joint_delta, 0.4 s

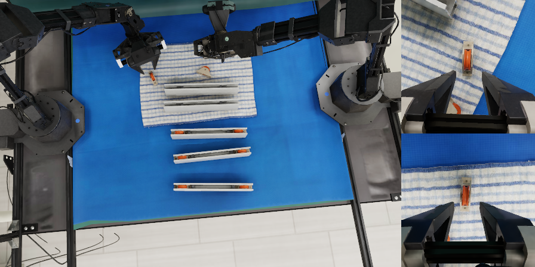R joints -14 22 12 -29 55 94, 184 -67 47, 40 -2 -92, -4 -100 0, 31. L joints 38 13 26 -26 61 123, 143 158 46, -38 -12 -92, -33 94 1, 32. Camera -284 25 959, 21 -1 -98, -10 -100 -1

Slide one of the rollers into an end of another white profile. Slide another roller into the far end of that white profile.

R508539503493490556501 L495539518484462526500
